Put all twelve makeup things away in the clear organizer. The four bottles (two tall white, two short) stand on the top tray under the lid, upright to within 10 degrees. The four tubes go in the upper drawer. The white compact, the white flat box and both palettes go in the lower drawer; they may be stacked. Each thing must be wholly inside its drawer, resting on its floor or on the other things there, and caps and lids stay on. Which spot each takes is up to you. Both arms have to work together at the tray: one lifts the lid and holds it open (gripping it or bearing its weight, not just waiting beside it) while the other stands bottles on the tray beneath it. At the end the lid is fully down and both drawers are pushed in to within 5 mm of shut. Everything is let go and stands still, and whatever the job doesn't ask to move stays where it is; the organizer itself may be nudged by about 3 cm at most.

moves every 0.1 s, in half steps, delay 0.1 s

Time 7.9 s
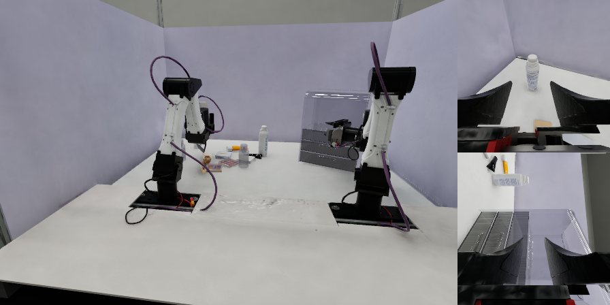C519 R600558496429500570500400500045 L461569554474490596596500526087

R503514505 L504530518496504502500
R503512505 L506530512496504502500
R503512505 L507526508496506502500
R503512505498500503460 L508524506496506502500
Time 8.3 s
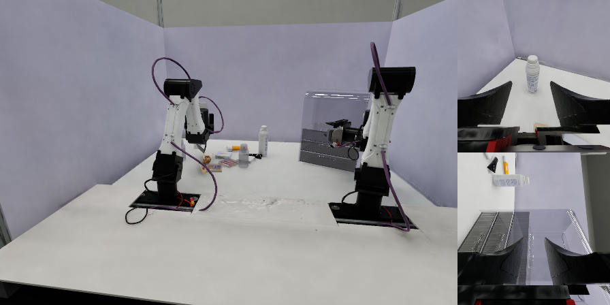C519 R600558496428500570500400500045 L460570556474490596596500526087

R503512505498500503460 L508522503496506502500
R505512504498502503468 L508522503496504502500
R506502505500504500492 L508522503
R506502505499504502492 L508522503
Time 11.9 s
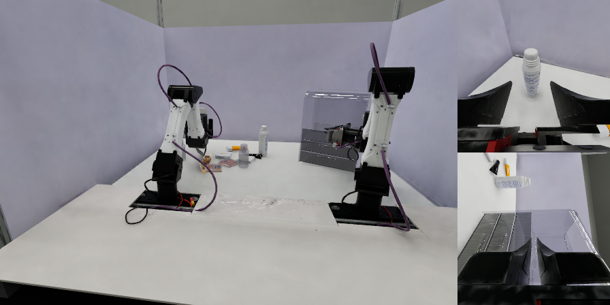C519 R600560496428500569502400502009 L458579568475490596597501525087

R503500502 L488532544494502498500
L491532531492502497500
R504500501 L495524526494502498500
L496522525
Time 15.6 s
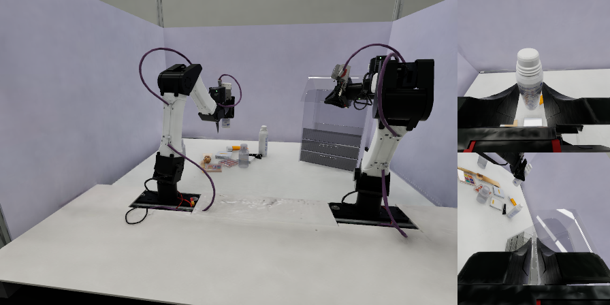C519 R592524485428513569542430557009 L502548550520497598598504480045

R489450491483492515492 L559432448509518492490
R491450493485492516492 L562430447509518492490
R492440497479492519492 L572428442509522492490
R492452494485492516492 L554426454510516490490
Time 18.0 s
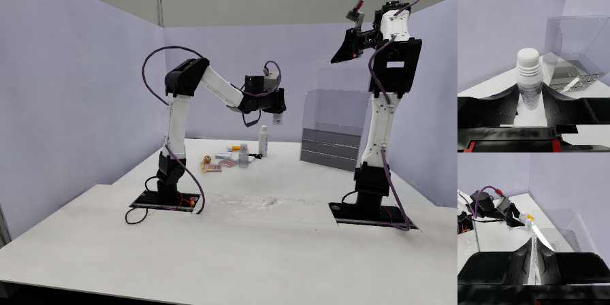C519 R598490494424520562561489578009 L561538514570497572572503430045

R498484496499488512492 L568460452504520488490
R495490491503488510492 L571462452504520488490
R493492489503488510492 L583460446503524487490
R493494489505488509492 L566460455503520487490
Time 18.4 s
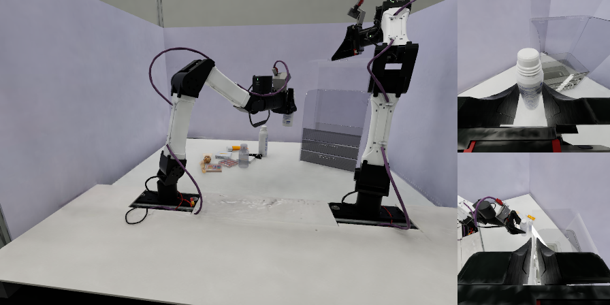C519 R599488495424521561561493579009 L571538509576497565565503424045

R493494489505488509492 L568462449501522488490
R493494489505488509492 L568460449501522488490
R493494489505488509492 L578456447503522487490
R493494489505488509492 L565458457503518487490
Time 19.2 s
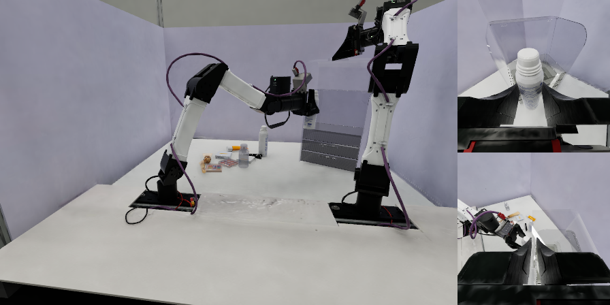C519 R600488495423519560560493580009 L592538499586497551551502414045

R491494493503492505492 L532462498501504488490
R491494495502494504492 L527462495501504488490
R491494495502494504492 L525460494501504488490
R491494495502494504492 L523458493501504488490
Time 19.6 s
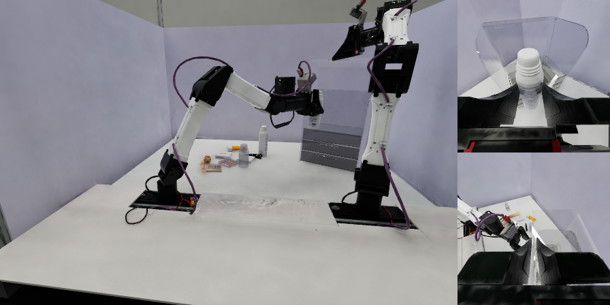C519 R600488495422519560560493580009 L595539501587498550550502413045

R489494494502494504492 L523456493503504487490
R491494495502494504492 L523456493503504487490
R491494495502494504492 L517458491504502488490
R491494495502494504492 L511458489503502490490
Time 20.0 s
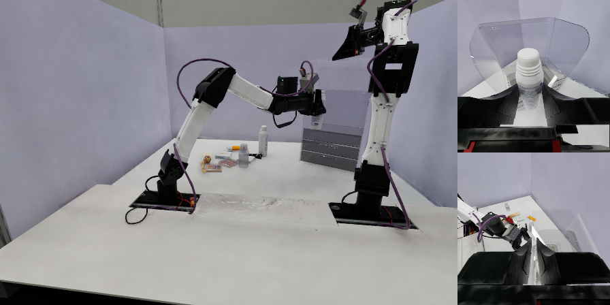C519 R600488495422519560560493580009 L598539501587498549549502413045

R489494494502494504492 L506458489503502490490
R489494494502494504492 L505454491503502487490
R491494495502494504492 L505452491503502487490
R491496495502494504492 L506450489504502485490
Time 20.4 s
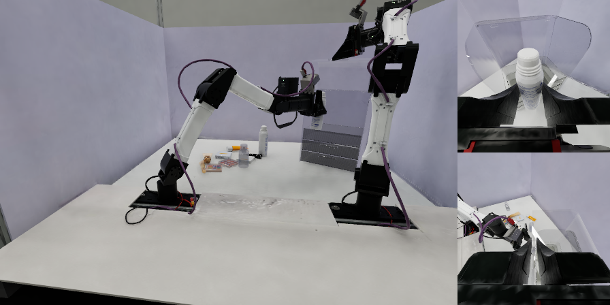C519 R600488494422519560560493580009 L598540501587498549549502413045

R491496495502494504492 L506450489504502485490
R491496495502494504492 L506450489503502487490
R491496495502494504492 L506450489504502485490
R491496495502494504492 L506450489504502485490
R491496495502494504492 L506452489503500487490
R492494497502494504492 L506452489503500487490
R492494497 L506452489503500487490
R492494497 L503454492503500487490
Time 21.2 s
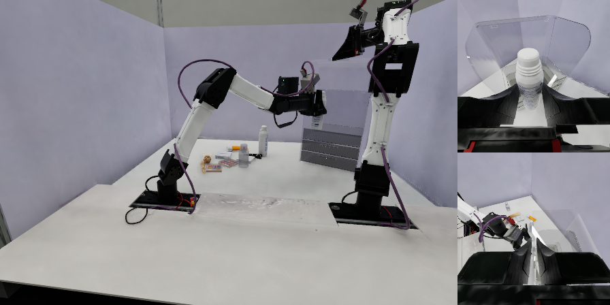C519 R600488494422518560560493580009 L598539501587498549549502413045

R491494498 L503454492503500487490
R492494497 L503456492504500488490
R491494498 L502460491504500488490
R492494497 L502460491504500488490
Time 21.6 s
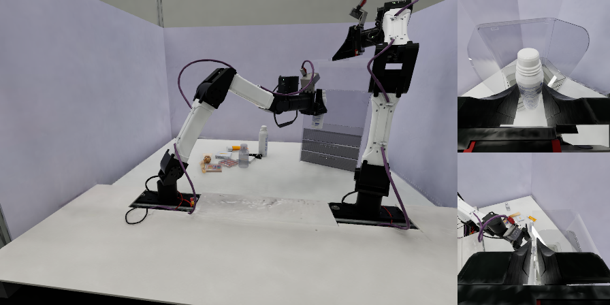C519 R600488494422518560560493580009 L598538501587497549549502413045

R492494497 L503462492504500488490
R491494498 L502462491504500488490
R491494498 L502462494504500488490
R492494497 L502462494504500488490
R492494497 L502462494504500488490
R491494498 L502462494504500488490
R491494498 L501460493504500488490
R492494497 L502448491504500485490
R492494497 L502436491504500485490
R491494498 L529434502505500484490
R492494497 L554436512506502482490
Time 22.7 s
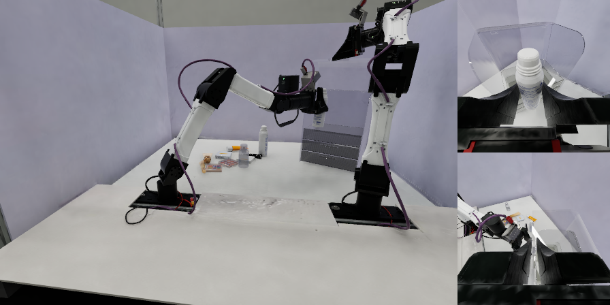C519 R600488494422518560560493580009 L599534500587493548548501412045

R492494497 L576462520505502484490
R491494498 L587508523501504493490
R491494498 L568540518
R491494498 L568550518495502506490
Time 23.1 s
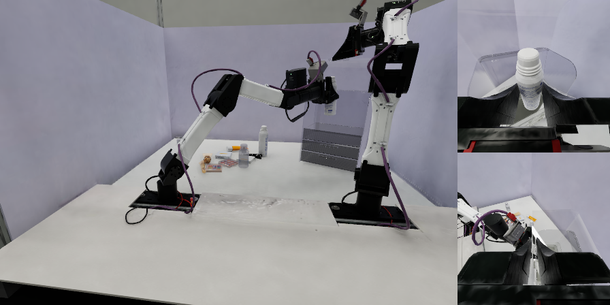C519 R600488494422518560560493580009 L612527505587481546547500412045

R491494498 L568542518496504505490
R492494497 L553516514
R492494497 L544536509
R492494497 L535568507495502509490
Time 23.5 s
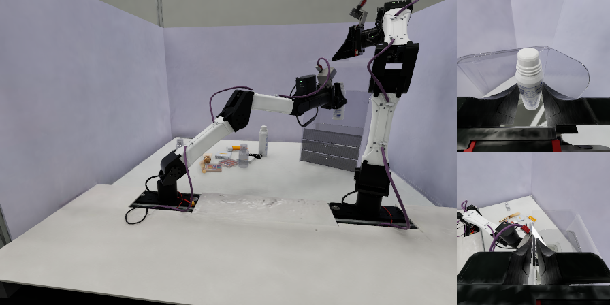C519 R600488494422518560560493580009 L621532508587481546547500412045

R492494497 L537580509497502508490
R491494498 L540592511497502508490
R492494497 L528586507497502508490
R492494497 L516566500497502508490
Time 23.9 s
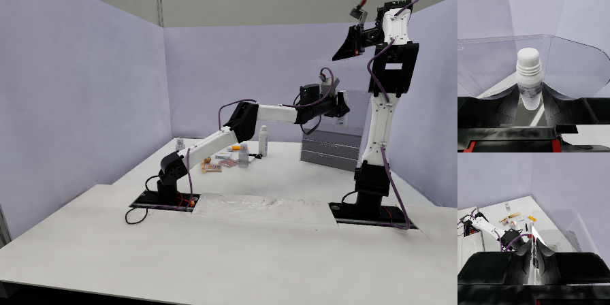C519 R600488494422518560560493580009 L626543510587481546547500412045

R492494497 L504540495498502506490
R492494497 L499514494
R491494498 L498494493502502497520
R492494497 L498476493502502494520
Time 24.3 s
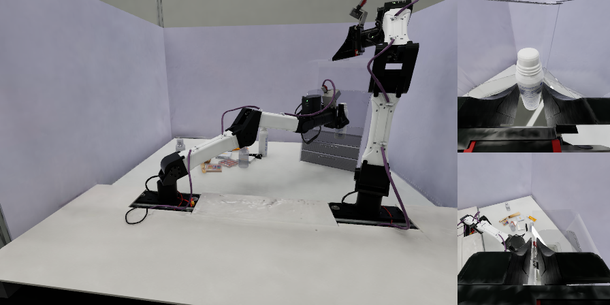C519 R600488494422518560560493580009 L627553511588488546547500412045

R492494497 L496468492502502494518
R493494499 L498482493
R491494498 L498488493
R491494498 L498492493
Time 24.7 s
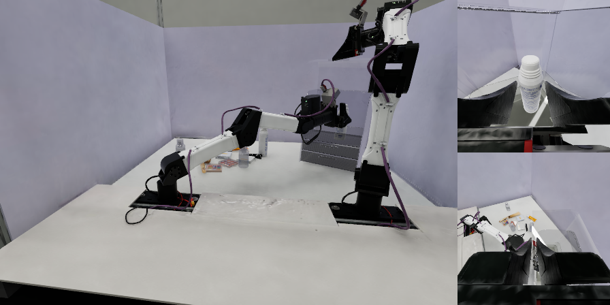C519 R600488494422518560560493580009 L627550511587483546547500412063

R494494498 L498492493
R494494498 L471488482498502506500
R491494498 L444486471497502508500
R491494498 L418482458497502508500
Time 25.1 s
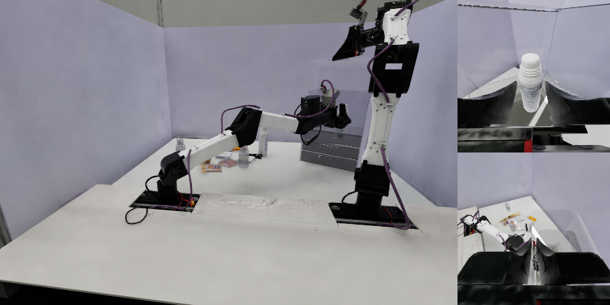C519 R600488494422518560560492580009 L623556509588491546547500412063

R493494499 L408440452
R491494498 L414438455505502494500
R493494499 L414458457505502494523
R493494499 L411480461501502498523
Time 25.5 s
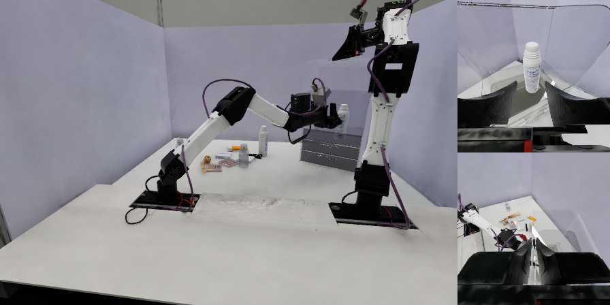C519 R600488494422518560560492580009 L610549502588487546546500411077

R493494499 L407494460502504501517
R493494499 L431492468
R493494499 L430478473
R493494499 L421472481
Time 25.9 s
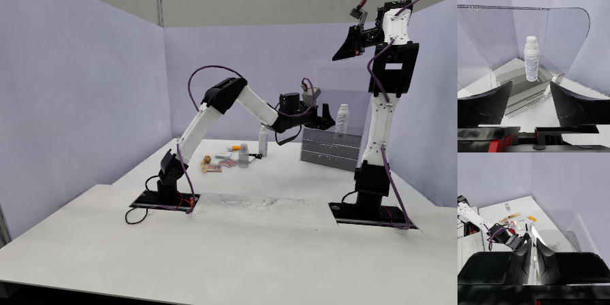C519 R600488494422518560560493580009 L602548498589487545545500411086

R493494499 L400482482499504504500
R494494498 L418482491
R494496498 L415476494
R494496498 L415484491499504502500
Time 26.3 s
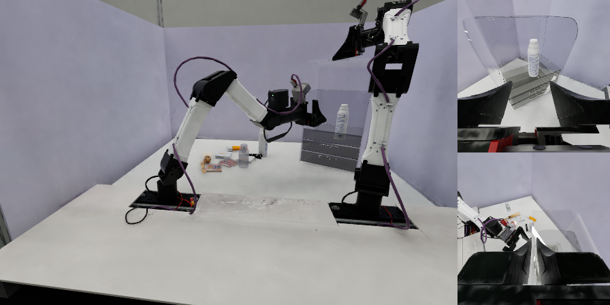C519 R600488494422518560559493580009 L589542495589485543544501410086

R492496497 L400506485494506508500
R492496497 L422508489494506508500
R494496498 L419500492495506506500
R494496498 L417504493495508506500
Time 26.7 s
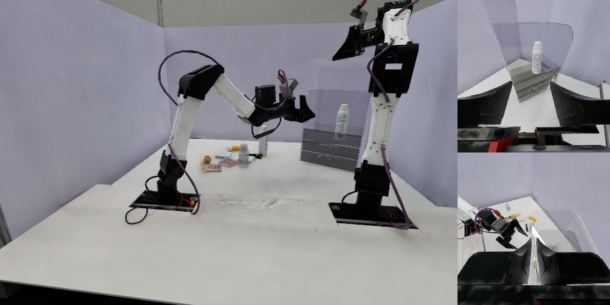C519 R600488494422518560559493580009 L577539495589484542542501409086

R492496497 L401520490494508511500
R494496498 L420520495494506511500
R492496497 L420516498495508509500
R494496498 L421522496493510509500
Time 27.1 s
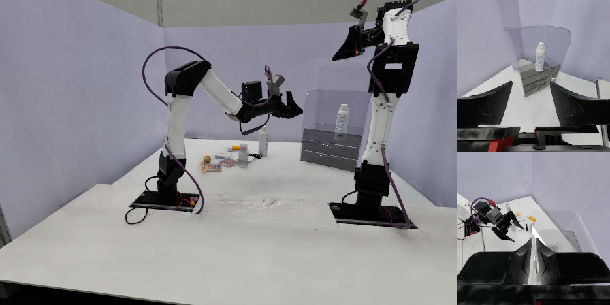C519 R600488494422518560559493580009 L567535495590483540541502409086

R494496498 L404538498489512514500
R494496498 L422536499490508513500
R492496497 L424534499490510513500
R492496497 L424542499489514514500
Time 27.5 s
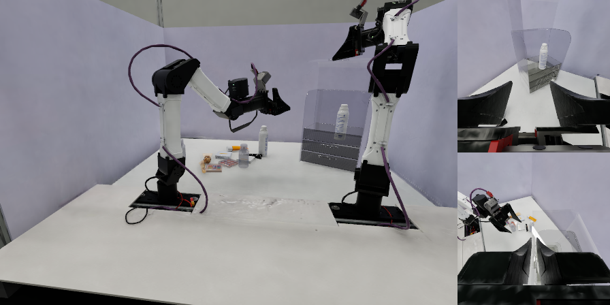C519 R600488494422518560559493580009 L555533498591483538539503408086

R494496498 L411554506486514517500
R492496497 L425554507485510516500
R494496498 L429550500485512516500
R494496498 L428554497483516515500
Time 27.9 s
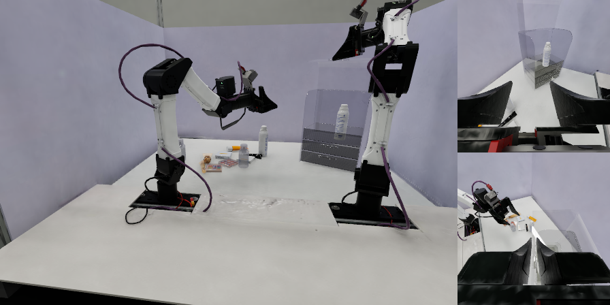C519 R600488494422518560559493580009 L543532502592483536537504407086

R492496497 L414560506481518518500
R492496497 L428560507482512516500
R494496498 L437566506480514515500
R494496498 L442572505480518515500
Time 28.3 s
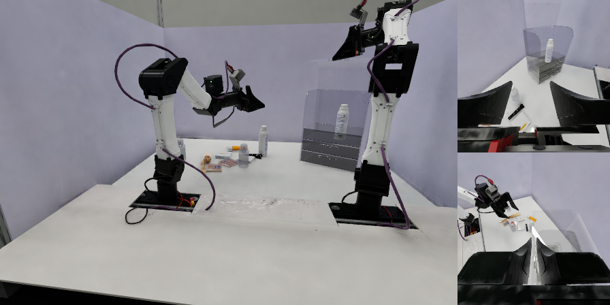C519 R600488494422518560559493580009 L532533507594486532533505406086

R494496498 L431580517480518515500
R492496497 L440576518480512512500
R492496497 L457588525479512511500
R494496498 L470592525480514509500
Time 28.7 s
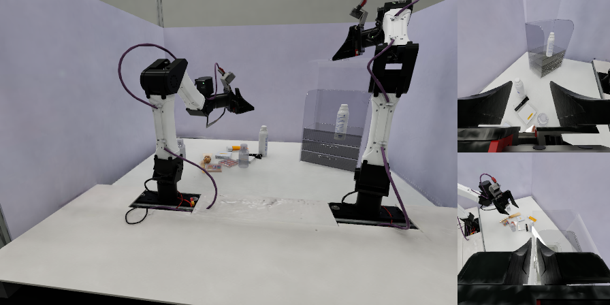C519 R600488494422518560559493580009 L522537511595490528529505404086

R494496498 L465598541483512509500
R492496497 L469578536485508506500
R492496497 L477568538489506504500
R494496498 L490564538492508504500
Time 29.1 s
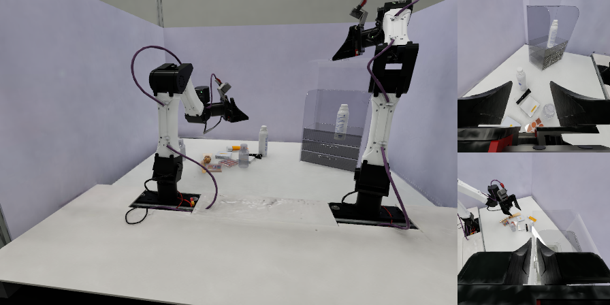C519 R600488494422518560559493580009 L519549517597494525525501403086

R494496498 L492574549492508504500
R494496498 L489572543489504504500
R494496498 L488578541486504504500
R492496497 L493574541489504504500
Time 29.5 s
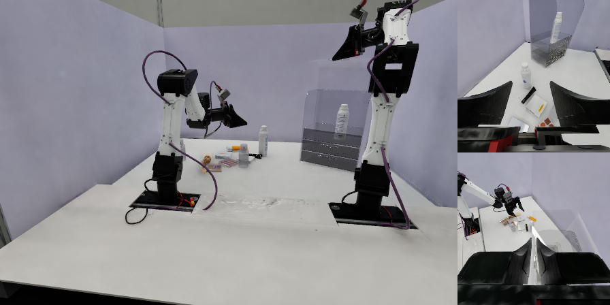C519 R600488494422518560559493580009 L519557525598494521521502402086

R492496497 L496574550492504504500
R494496498 L493574541488502503500
R494496498 L505568527486500504500
R494496498 L514554514488500503500
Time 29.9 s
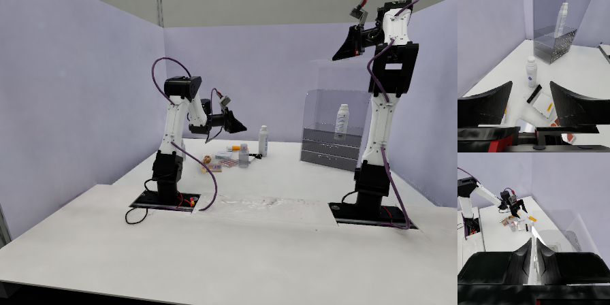C519 R600488494422518560559493580009 L519565532598494519520502402086

R492496497 L524544511490500503500
R492496497 L527544508489500504500
R492496497 L526548505486498504500
R492496497 L521546506486496504500
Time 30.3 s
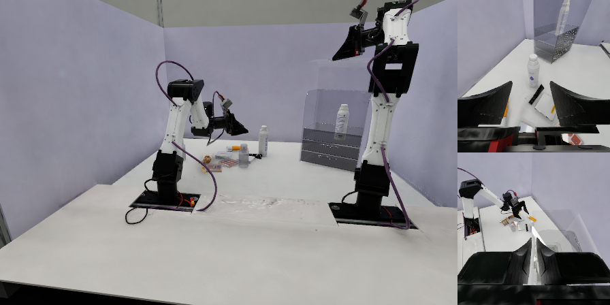C519 R600488494422518560559493580009 L523567533598494517517504402086

R494496498 L514546508486494504500
R494496498 L513548510486494504500
R494496498 L513548510486494504500
R494496498 L513546510486496504500
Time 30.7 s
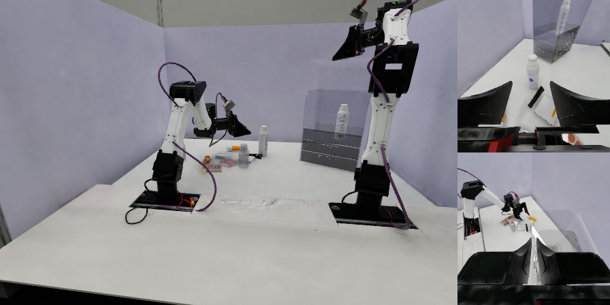C519 R600488494422518560559493580009 L525568534598494517518503402086

R494496498 L509540507486496504500
R494496498 L503536505489494504500
R494496498 L499534504489494504500
R494496498 L498534503488494506500
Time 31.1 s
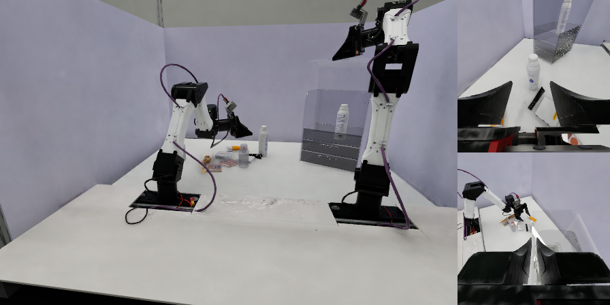C519 R600488494422518560559493580009 L526569535598494517518503402086

R494496498 L499536502488496506500
R494496498 L499536502486496504500
R494496498 L499536502486496504500
R494496498 L499536502486496504500
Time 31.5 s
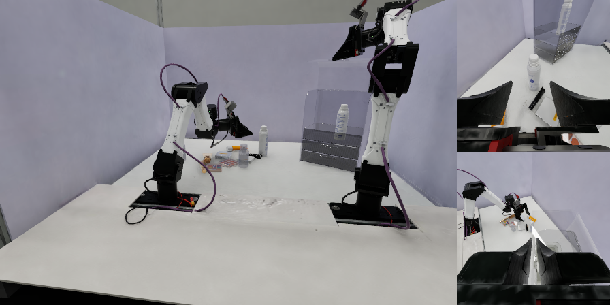C519 R600488494422518560559493580009 L526569535598494518518503402086

R494496498 L499536502486496504500
R496496499 L499536502486496504500
R496496499 L499536502486496504500
R497496498 L497534500486496504500
R497496498 L498528499489496504500
R497496498 L500520497492498504500
R496496499 L499516494493500502500
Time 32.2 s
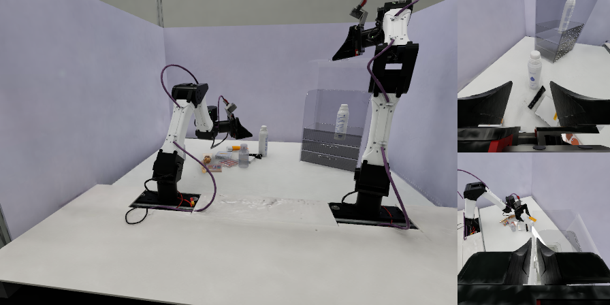C519 R600488494422518560559493580009 L526572535598495519519501402086

R496496499 L499516494493500502500
R497496498 L499514494493500502500
R498496499 L499514494493500502500
R497496498 L499514494493500502500
R496496499 L499514494493500502500
R496496499 L498514493493500502500
R497496498 L498512496
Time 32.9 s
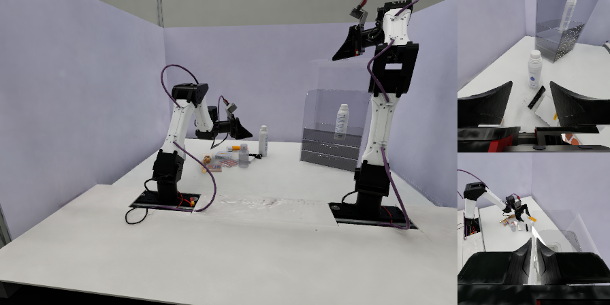C519 R600488494422518560559493580009 L526572535598495519519500402086

R497496498 L498510496
R497496498 L498510496
R497496498 L498508496
R497496498 L498508496
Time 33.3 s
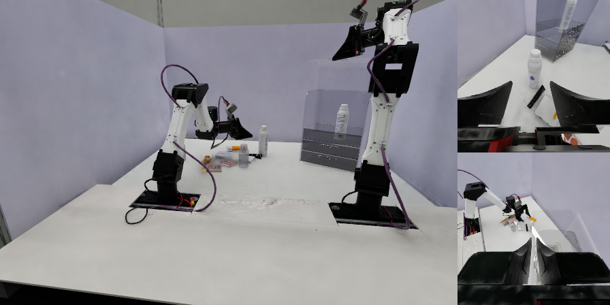C519 R600488494422518560559493580009 L526572535598496520519499402086

R497496498 L498508496
R496496499 L522522497
R496496499 L548534500
R496496499 L572544503
R497496498 L582542509499500502500
R497496498 L582526519
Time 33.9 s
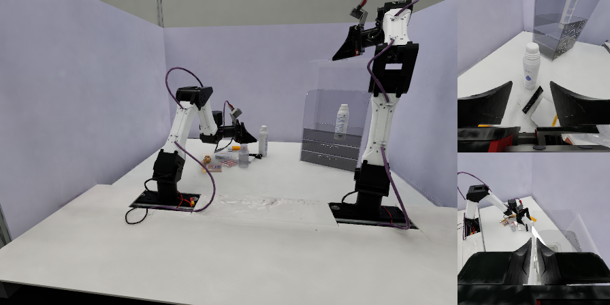C519 R600488494422518560559493580009 L537582533598499517517494402086

R498496499 L577516525506496499500
R498496499 L559508526508494499500
R497496498 L541506522506494499500
R496496499 L526500518506496499500
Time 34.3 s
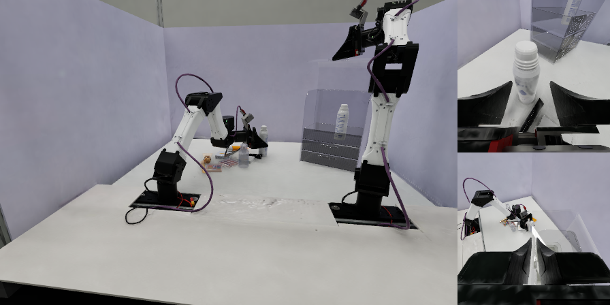C519 R600488494422518560559493580009 L547586534598499518517494402086

R496496499 L521494519507496498500
R497496498 L514488518507498498460
R498496499 L508486512507498498460
R497496498 L504484511507500498460
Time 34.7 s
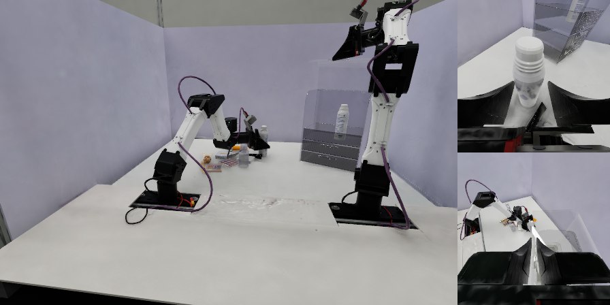C519 R600488494422518560559493580009 L548587536598500520520495402048

R497496498 L504484508507500498481
R497496498 L503484505505502497483
R497496498 L503484505505502497485
R497496498 L505484504505502497485
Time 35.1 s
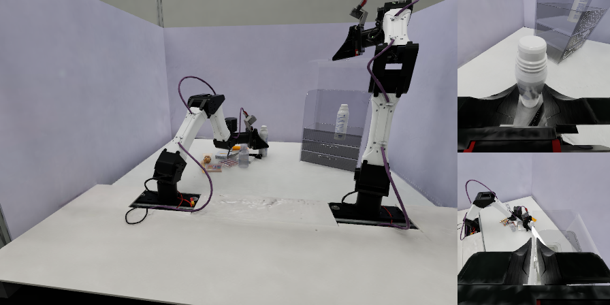C519 R600488494422518560559493580009 L548587537598500521521495402045

R497496498 L505484504505502497485
R497496498 L505446504505502497490
R497496498 L505406504505502497490
R497496498 L507370498507500495490
R497496498 L509332492509500495490
R497496498 L509338495515500491490
R497496498 L518324471519492489490
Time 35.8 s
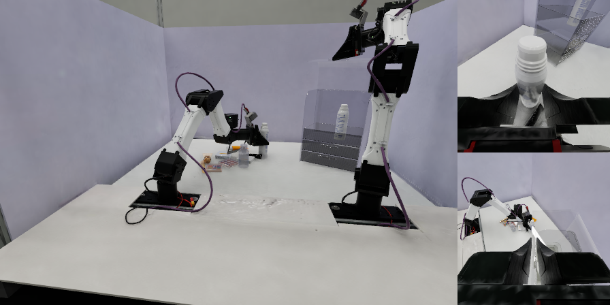C519 R600488494422518560559493580009 L549579536598503521521491403044

R497496498 L524328450517486491490
R498496499 L519364454513486493490
R498496499 L521356438515484494490
R498496499 L518350438516478492490
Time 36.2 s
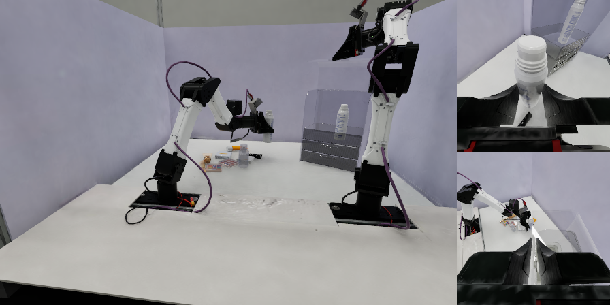C519 R600488494422518560559493580009 L555562526597502526526493404044

R497498498 L520352426512468494490
R497496498 L511370450515474491490
R497496498 L519360444517472491490
R497496498 L532374444515468491490
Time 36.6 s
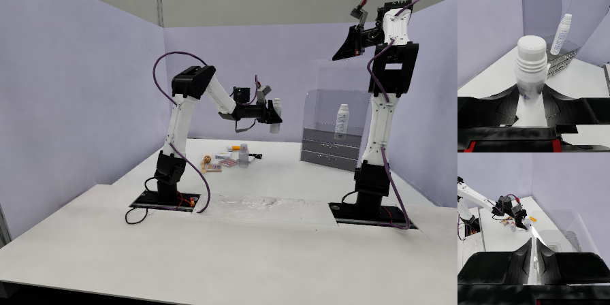C519 R600488494422518559559493580009 L560549516594502533533496406044

R498496499 L547382438509458495490
R498496499 L560390440512458492490
R498496499 L565394450514462488490
R497496498 L560390476517460485490
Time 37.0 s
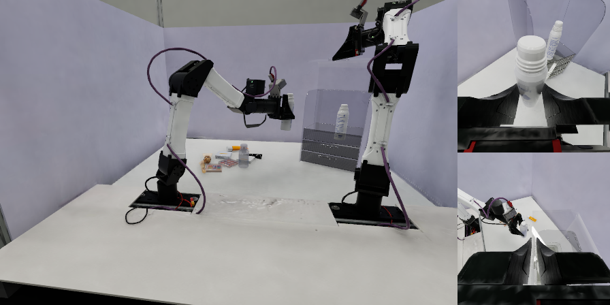C519 R600488494422518559559493580009 L573545501588508547547498412044

R497496498 L532396505516464482490
R498498499 L536412513514464483490
R498498499 L548434504511466486490
R498496499 L562440496511468486490
